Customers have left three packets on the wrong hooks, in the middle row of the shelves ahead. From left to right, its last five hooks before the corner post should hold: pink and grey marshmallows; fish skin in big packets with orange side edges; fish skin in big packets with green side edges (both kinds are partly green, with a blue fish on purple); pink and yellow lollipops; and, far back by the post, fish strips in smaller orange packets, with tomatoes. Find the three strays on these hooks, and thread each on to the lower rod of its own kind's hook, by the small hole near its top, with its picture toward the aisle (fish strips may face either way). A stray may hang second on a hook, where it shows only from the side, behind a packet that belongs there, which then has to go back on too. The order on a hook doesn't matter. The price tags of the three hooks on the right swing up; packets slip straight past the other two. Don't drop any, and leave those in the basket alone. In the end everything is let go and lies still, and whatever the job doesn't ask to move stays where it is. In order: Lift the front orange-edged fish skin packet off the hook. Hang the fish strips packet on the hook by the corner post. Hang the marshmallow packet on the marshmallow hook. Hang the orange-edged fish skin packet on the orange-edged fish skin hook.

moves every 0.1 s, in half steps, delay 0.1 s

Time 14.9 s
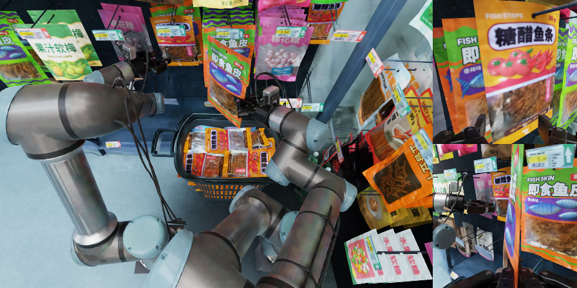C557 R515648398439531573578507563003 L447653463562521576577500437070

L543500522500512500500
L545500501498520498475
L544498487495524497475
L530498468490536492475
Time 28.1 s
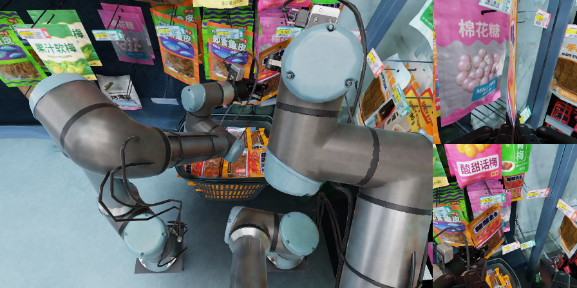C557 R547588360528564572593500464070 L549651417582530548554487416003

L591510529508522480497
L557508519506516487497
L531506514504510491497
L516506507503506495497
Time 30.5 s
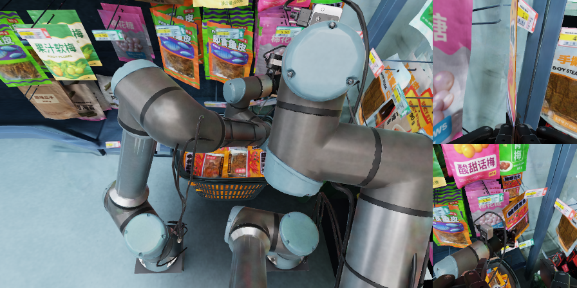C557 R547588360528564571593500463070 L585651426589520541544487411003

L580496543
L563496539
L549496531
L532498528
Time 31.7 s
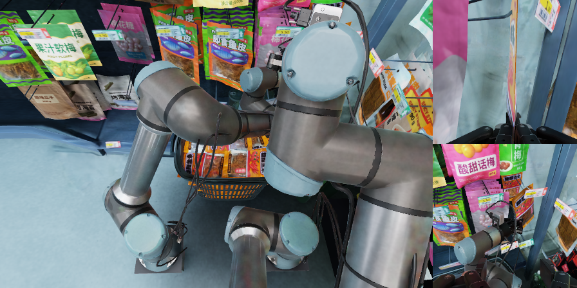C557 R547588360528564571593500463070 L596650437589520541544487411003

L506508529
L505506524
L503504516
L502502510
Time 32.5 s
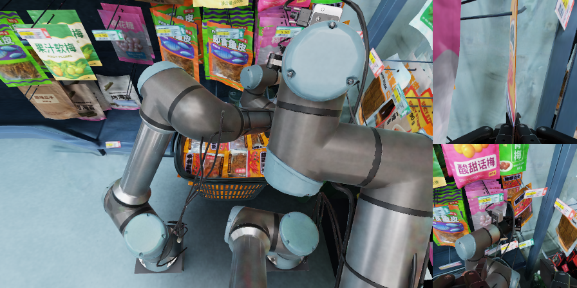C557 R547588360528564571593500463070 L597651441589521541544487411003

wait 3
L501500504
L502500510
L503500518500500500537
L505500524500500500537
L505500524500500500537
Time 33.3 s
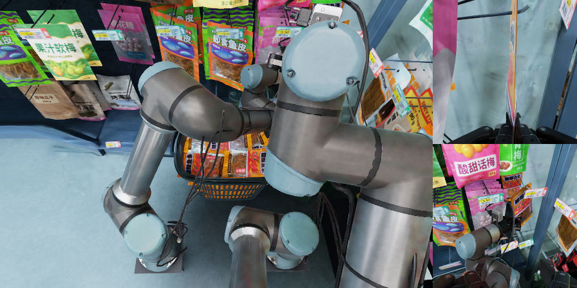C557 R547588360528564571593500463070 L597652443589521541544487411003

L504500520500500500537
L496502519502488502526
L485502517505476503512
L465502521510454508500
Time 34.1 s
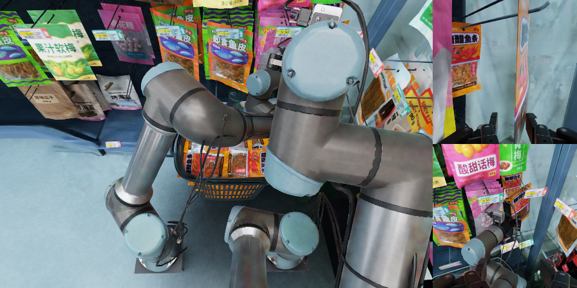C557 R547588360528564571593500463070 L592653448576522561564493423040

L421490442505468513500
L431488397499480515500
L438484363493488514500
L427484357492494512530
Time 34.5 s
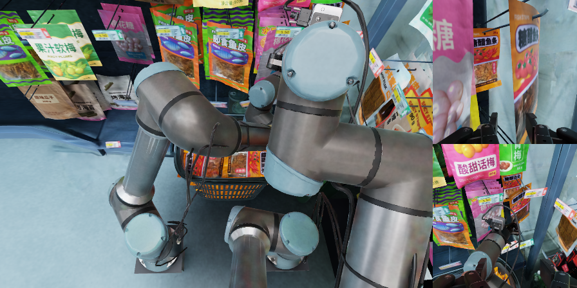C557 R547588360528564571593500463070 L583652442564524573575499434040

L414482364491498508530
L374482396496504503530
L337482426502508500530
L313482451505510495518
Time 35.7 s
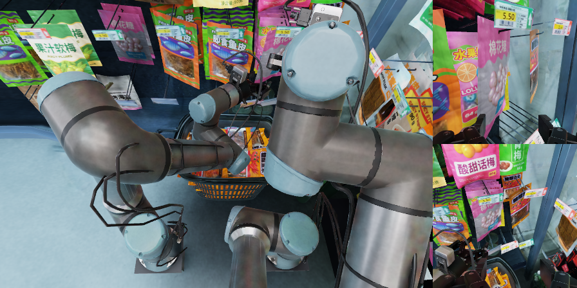C557 R547588360528564571593500463070 L541647421568525569571500430070

L495496497
L498498498
hold
hold
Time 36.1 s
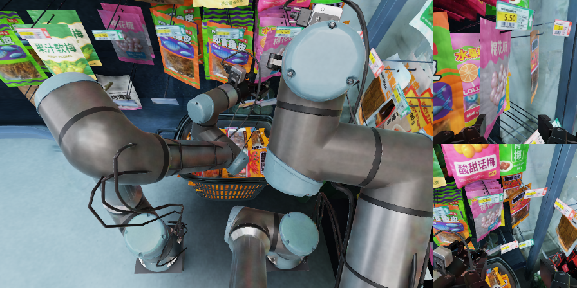C557 R547588360528564571593500463070 L539647421568524569571501430070

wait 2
L523508514502496498500
L544514528503492495500
L552518545503490495500
L550520559503490495500
L528516570504492497500
L507512576
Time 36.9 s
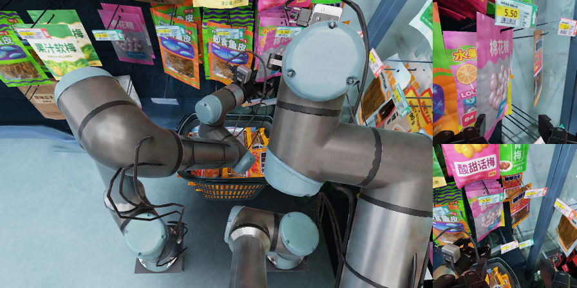C557 R547588360528564571593500463070 L545648427566522572574500433070

L495508576502498498500
L490504571
L505502558500506500500
L523502546500510500500
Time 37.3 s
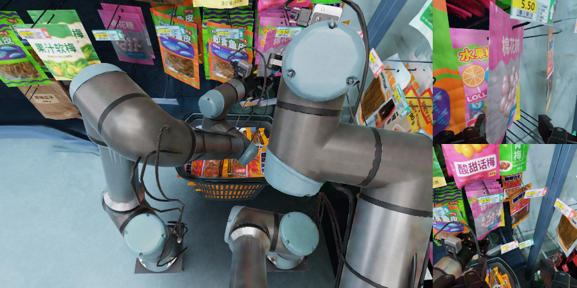C557 R547588360528564571593500463070 L545649434565521573575500434070

L535504532498516500474
L541504522496520499474
L533502512491530494474
L523502504486540489490
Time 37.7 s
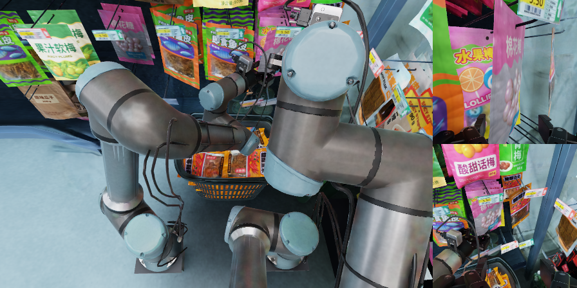C557 R547588360528564571593500463070 L548649439569521569571500429064

L519502502483540487484
L517502503483538487500
L520500506486528491460
L522500510491518494460
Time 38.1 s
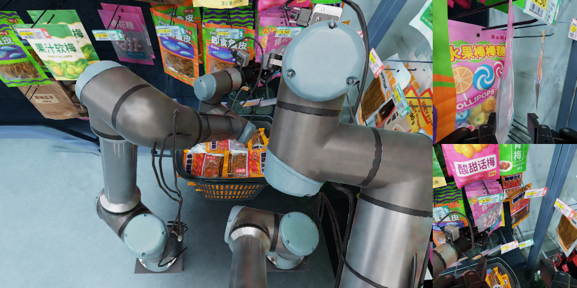C557 R547588360528564571593500463070 L551649439581521554557491418043

L518500511495510497460
L514502507498506498460
L509502506498502498469
L505504503498502500479
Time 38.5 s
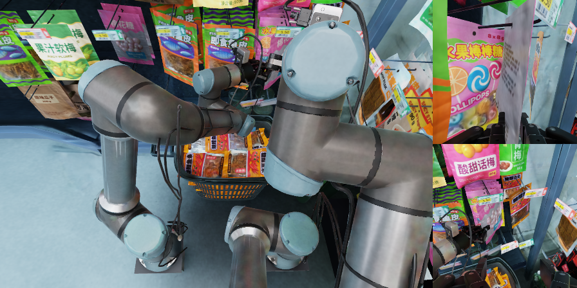C557 R547588360528564571593500463070 L553649440584521551553488416020

L503502504498500500480
L502502502498500500481
hold
hold
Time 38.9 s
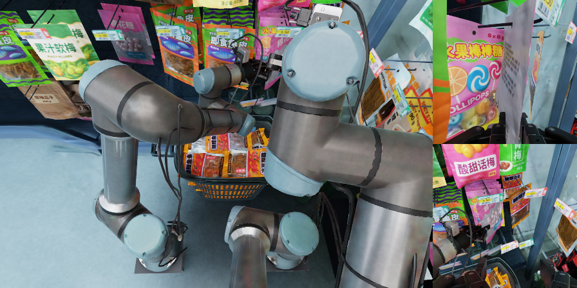C557 R547588360528564571593500463070 L553649440584521550553488416019

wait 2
L498500492
L497498484
L496496470
L496494458
L496492450
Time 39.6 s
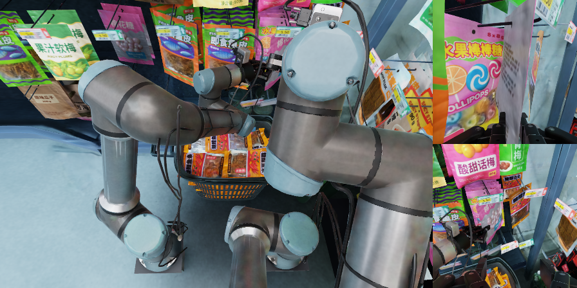C557 R547588360528564571593500463070 L553649439584521550553487416019

L496492448
L497492452
L497492456
L496490460
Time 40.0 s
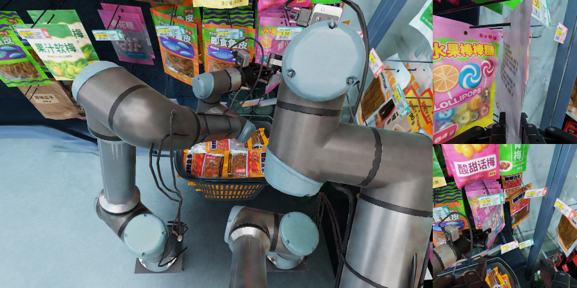C557 R547588360528564571593500463070 L553648433584521550553487416019

L497488464
L497486466
L499484464
L499486465
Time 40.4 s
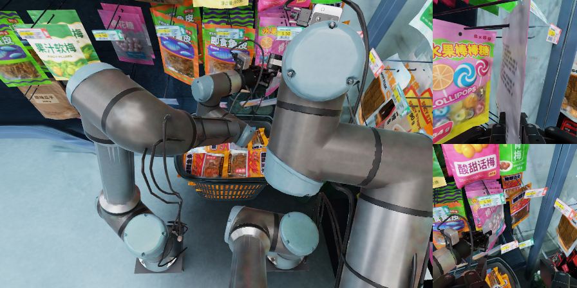C557 R547588360528564571593500463070 L552647429584521550554487417019

L499490465
L499496453
L501502441
L495520422
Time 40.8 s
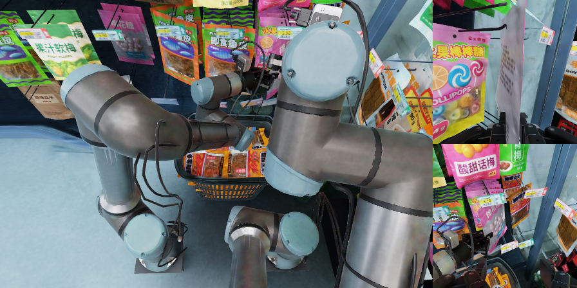C557 R547588360528564571593500463070 L553646424584522550553487416019

L489534404
L457534405497498505490
L425528411494498509490
L376508431491496516490
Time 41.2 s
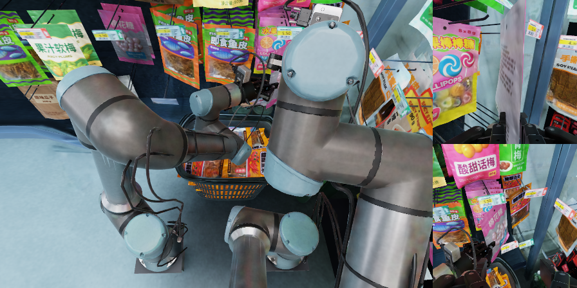C557 R547588360528564571593500463070 L550650414583523550554487417019

L339492448488494521490
L306486465489494518490
L287486475491496514490
L276490483494498509490
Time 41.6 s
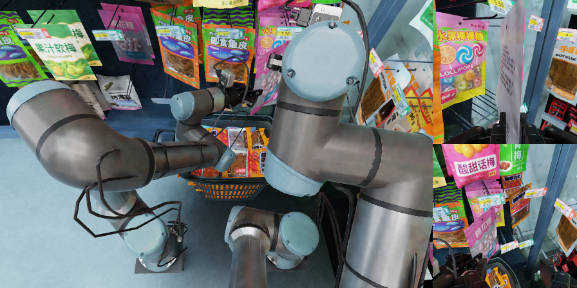C557 R547588360528564571593500463070 L530650408580532551557488418019

L271494488497498505490
L262496490
L256496491
R496510509502496500500 L256496491
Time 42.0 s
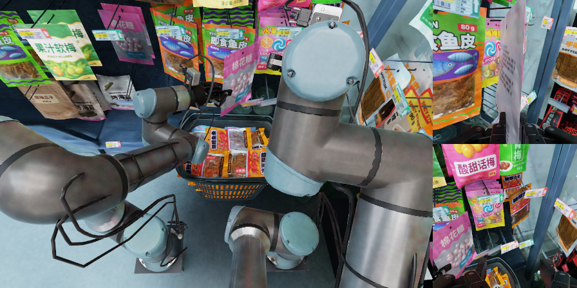C557 R547588360528564571593500463070 L506649408579535551557488419019

R492520520504492499500 L258496491
R481544549508480498500 L262496492
R472566575512468498500 L264494493
R460594606518456497500 L264496493
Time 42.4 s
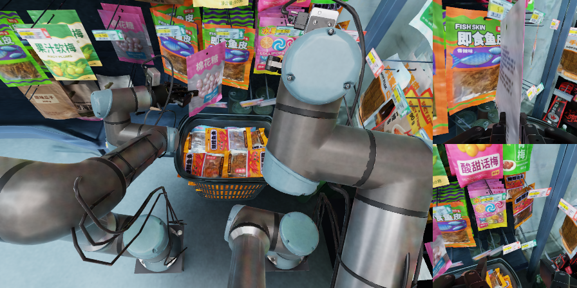C557 R545592363524563574595501468070 L474650407579535551557488419019

R450616630522446496500 L265496495
R445632645526438495500 L265494495
R445642654526434497500 L265494495
R448652659528428499500 L267494495
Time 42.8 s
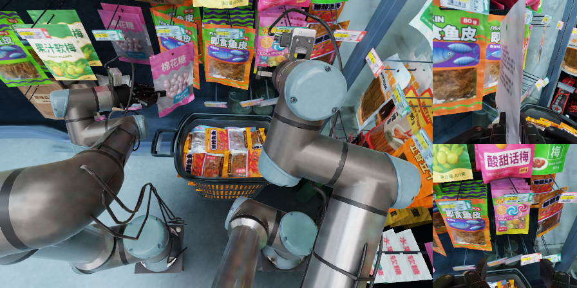C557 R540604377510557581599501487070 L449650407579535550557487419019

R451660665529424502500 L269494495
R457664663527420505500 L285496514503502495490
R462666660528420507500 L301496533504504491490
R467654645526424507500 L337498561506508489490
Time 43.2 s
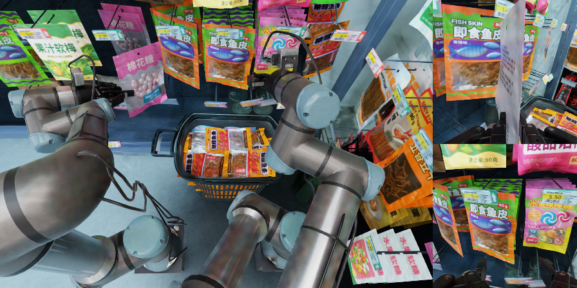C557 R534623398483548586598502519070 L421650408579535550557487419018

R471644630524430508500 L369500581507510484490
R475616603520444506500 L406502580507508486490
R481590577515456505500 L433502572508508488490
R485560550511472502500 L457502549506504491490
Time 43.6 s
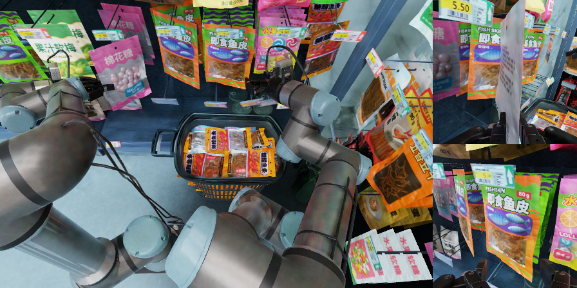C557 R531642416455538580587501549070 L403650417583528548553486416018

R491536528506484501500 L476502531503502495490
R493518514504492499500 L487500517
R495508507 L493500507
R496504503 L496498503
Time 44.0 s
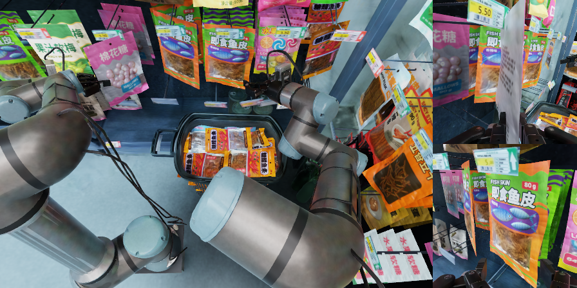C557 R530646419449536578584500554070 L401651421584526547552486416018

hold
hold
hold
hold
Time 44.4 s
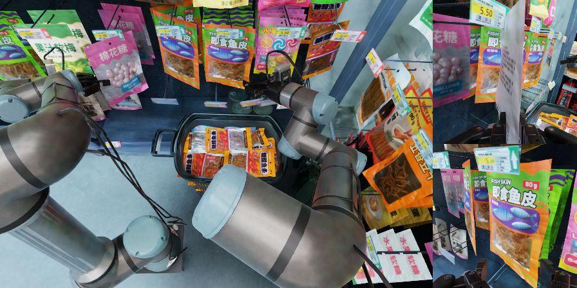C557 R530646419449536578584500555070 L400650421584526547552486416018

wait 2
R495508525503490504500 L499498506500504500490
R488518551505482505500 L496496511500508500490
R484526585507474507500 L493494516500510500490
R481532610509468506500 L492494520500512500490
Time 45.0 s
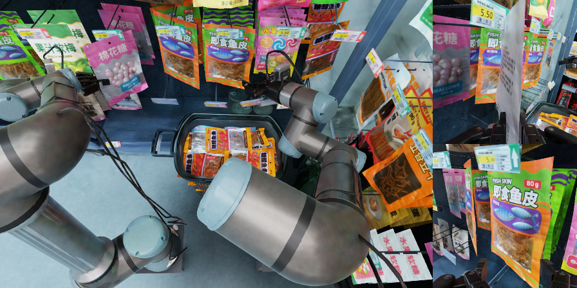C557 R529647423445534576581500558070 L400650422585526546550486415018

R487526613507474505500 L494494522500512500490
R495520609505482503500 L494496524500510500490
R499512600502488502500 L497498527500508500490
R499506590502494502500 L500500529
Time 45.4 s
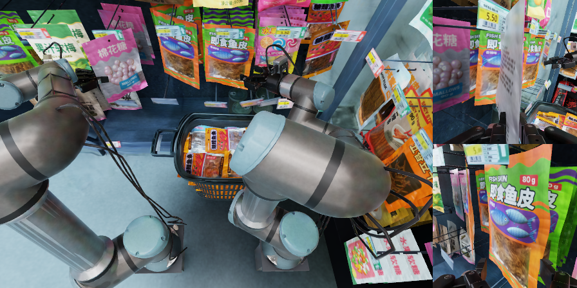C557 R527650434437531571575500566070 L399649424587526543547486413018

R487502568500494500500 L500500529
R477502547500492500500 L501502528
R465500527500490500500 L501504528
R456500515498486500500 L501506528
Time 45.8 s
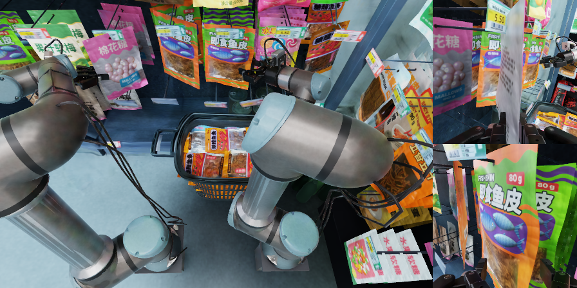C557 R526651443435531569573500568070 L399649427587526541546486412018

R460500494493476505474 L502508530
R467498476486468511474 L500510531
R471498469484464513468 L501508524
R475494466483464516469 L501506516
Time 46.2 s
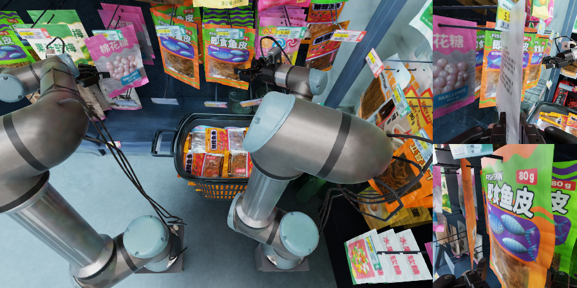C557 R521651443428532562566504575061 L399650430587526541545486412018

R478492480488474513460 L502504510
R476492492492482510460 L501504506
R482492500497490505461 L501502504
R486494503498496502462
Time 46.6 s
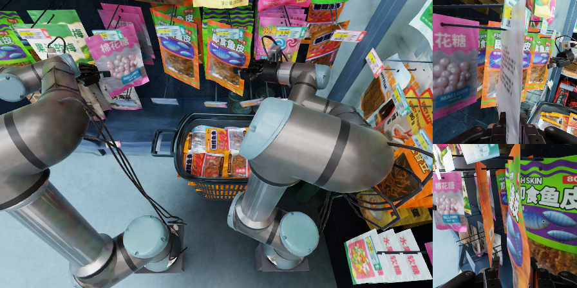C557 R518651440419531551556512582022 L399650432587526541545486412018

R493498504498498500478
R496498503500498500481
R498498502500500500481
R500498502500500500481
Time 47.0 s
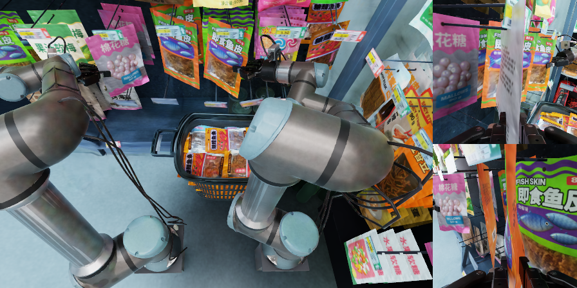C557 R517650440419531550555512583018 L399650432587526541545486412018

hold
hold
hold
hold
